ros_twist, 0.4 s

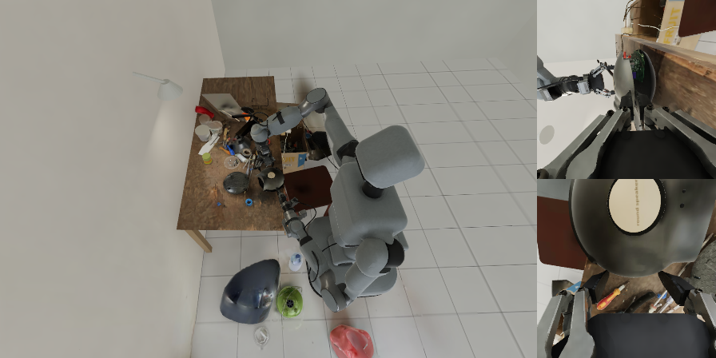R 378 -442 66, -8 13 -99, 94 34 -3, 84. L 318 -285 75, 30 -93 -20, -8 18 -98, 6. Camera 398 384 1274, -2 -53 -85, -100 5 -1

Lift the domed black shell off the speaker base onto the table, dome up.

right_twist: {linear: {x: 0.000, y: 0.008, z: 0.009}, angular: {x: 0.00, y: 0.01, z: -0.01}}
right_gripper: {position: 0.080}
left_twist: {linear: {x: 0.000, y: 0.009, z: 0.009}, angular: {x: 0.00, y: 0.00, z: 0.00}}
left_gripper: {position: 0.002}
